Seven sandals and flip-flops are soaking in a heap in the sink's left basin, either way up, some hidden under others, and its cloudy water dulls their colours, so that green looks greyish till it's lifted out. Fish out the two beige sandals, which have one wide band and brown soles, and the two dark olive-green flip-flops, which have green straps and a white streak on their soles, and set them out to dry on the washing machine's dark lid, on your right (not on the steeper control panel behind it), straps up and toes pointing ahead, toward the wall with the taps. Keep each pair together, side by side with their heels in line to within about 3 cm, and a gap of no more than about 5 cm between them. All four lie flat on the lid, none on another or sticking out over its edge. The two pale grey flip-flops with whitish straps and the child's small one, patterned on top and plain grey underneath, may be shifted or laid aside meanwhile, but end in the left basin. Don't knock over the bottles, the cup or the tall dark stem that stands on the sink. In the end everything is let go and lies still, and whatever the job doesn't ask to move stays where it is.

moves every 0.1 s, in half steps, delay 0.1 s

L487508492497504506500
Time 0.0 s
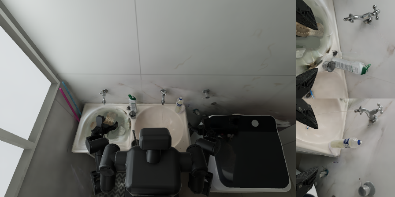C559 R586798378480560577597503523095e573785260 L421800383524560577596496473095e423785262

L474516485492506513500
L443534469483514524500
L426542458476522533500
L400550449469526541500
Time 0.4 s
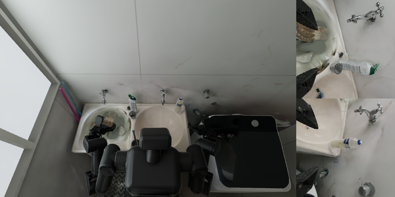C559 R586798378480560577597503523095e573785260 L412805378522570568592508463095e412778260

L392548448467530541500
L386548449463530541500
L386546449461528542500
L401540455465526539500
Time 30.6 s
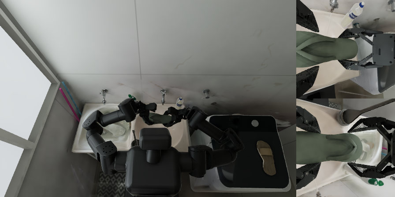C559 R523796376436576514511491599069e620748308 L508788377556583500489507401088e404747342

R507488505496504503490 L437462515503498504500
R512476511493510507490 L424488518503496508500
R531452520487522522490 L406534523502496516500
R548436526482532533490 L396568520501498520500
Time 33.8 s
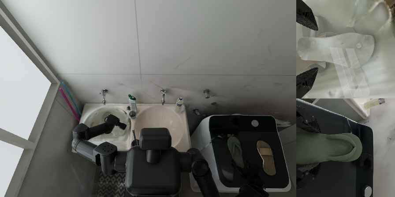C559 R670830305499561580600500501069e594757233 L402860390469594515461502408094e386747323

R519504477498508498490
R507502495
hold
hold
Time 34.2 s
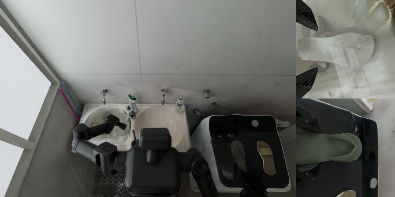C559 R672831302502561579600500498069e594758233 L402860390469594515461502408094e386747323

hold
R500514498 L500510500506500499500
R497528496502502502490 L500522498512502496500
R497546496 L495544495514502496500
R498554500 L492558497514502496500
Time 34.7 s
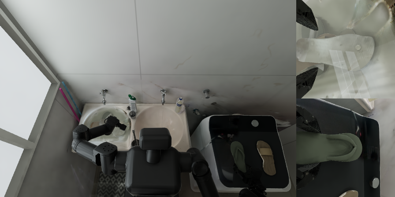C559 R672836301502561579600500497069e594760235 L402864392471593523460510409094e387749322

R499542504 L486558500508500497500
R501526506 L484552502
R501508506500500500519 L487532508
R501502504500500502519 L493520505
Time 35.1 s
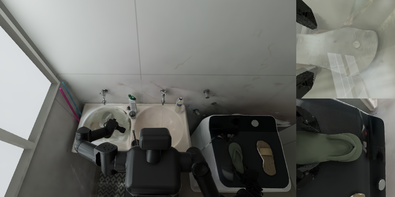C559 R672842301502561579600501497070e595763238 L400874392473593526460514409094e389753321

R501498504500498500517 L496508503500500500460
R500500500500500500509 L498504500500500500460
L500500500500500500460
L500500500500500500460
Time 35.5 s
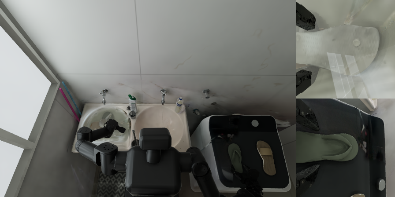C559 R672842301502561579600501497087e595763239 L400875393473593526460514409078e390754322

L500500500500500500460
L500500500500500500460
L500500500500500500460
R499496492
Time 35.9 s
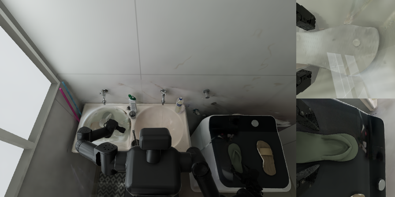C559 R672842301502561579600501497087e595762238 L400875393473593526460514409078e390754322

R500490484
R500468470500500500506
R498450458500500500506
R499436452500500500507 L500490498
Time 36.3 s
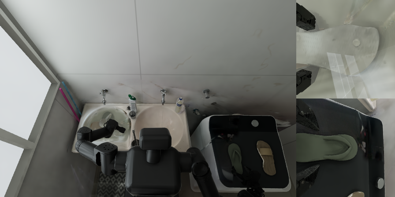C559 R671836297502561579600501497090e594760235 L400875393473593526460514409078e389754322

R500430454 L500482498
R500440468 L499458494
R499456478 L499440494
R498478488 L499442496
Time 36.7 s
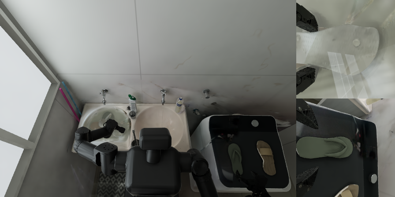C559 R671825290502561579600501496094e591754228 L399868390472593525460513409078e387751320

R499492496 L501452496
L502472500
L501488504
L501494506
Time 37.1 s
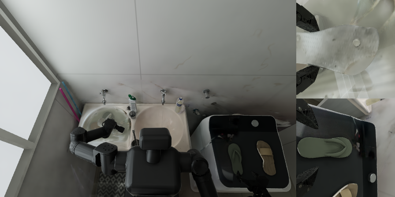C559 R671824289502561579600501497094e591753227 L399863389473593525460513409078e383747318

L501494506
L501494506
L501496504
L501496504
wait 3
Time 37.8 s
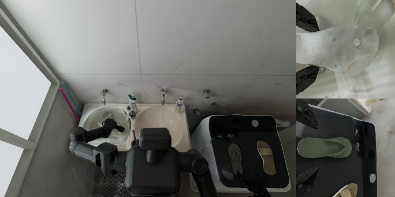C559 R671824289502561579600501497094e591753227 L400862390473593526460514409078e383747318

hold
L510496499496508499490
L518492498493514495490
L532480498486530490490
L541472492482542488490
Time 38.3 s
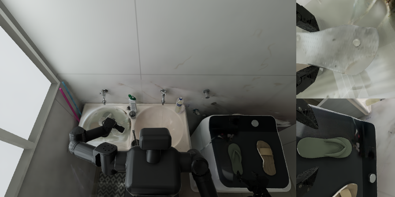C559 R671824289502561579600501497094e591753227 L404861389480595523450510414078e382744318

L536468497479548493490
L530474496475552497490
L515490506474554504490
L510504511473554510490
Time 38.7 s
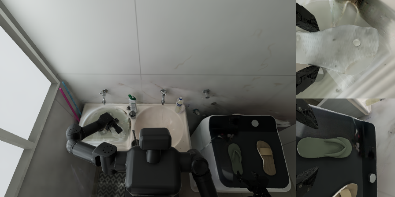C559 R671824289502561579600501497094e591753227 L411856387489599511421499438078e384741323

L523522507469552510490
L539534505465550509490
L542550498470538504490
L538560495478526501490e592548556
